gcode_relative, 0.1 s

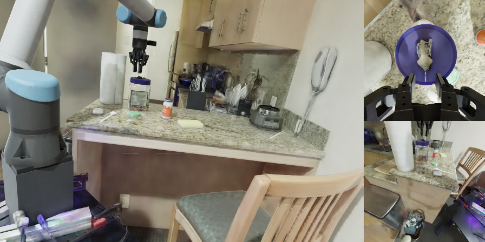R 581 312 225, 1 0 -100, 5 -100 0, 31. Camera -202 -661 346, 75 59 -29, 65 -75 15

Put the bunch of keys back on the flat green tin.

G91 G1 X0.3 Y0.1 Z-2.8 A0.0 B0.0 C0.0 S30.8
